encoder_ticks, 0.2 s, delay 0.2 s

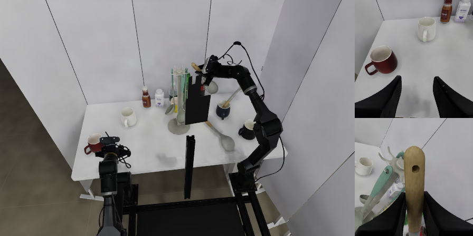R joints 16 79 -97 34 49 -73, 355 -104 439, 67 67 -33, 71 -42 57, 21. L joints 1 3 -31 6 62 -1, 116 325 207, 85 7 -52, 3 -100 -9, 43. Camera -544 105 1044, 69 -8 -71, -12 -99 0
2235,2947,941,2432,2610,1222,21,2054,2081,1699,2112,2752,2040,43

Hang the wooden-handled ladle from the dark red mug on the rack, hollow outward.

2102,2990,938,2595,2830,1374,0,2054,2081,1699,2112,2752,2040,44
